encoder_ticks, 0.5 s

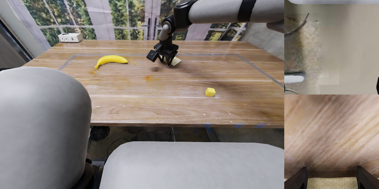R joints -98 22 -84 -73 0 2 -78, 569 -64 15, 16 -20 -97, 75 66 -1, 48. L joints -36 73 -111 -113 -2 36 -2, 105 272 -377, -3 1 -100, -100 -1 3, 89. Torso joints 427. Base. Camera 64 61 289, 69 0 -73, 1 -100 1
931,2302,1097,1213,2049,2072,1159,48,1637,2880,785,760,2028,2454,2030,89,427,0,0,2048

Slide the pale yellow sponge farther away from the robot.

775,2319,1122,1093,2124,2151,1083,49,1637,2880,785,760,2028,2454,2030,89,427,0,0,2048
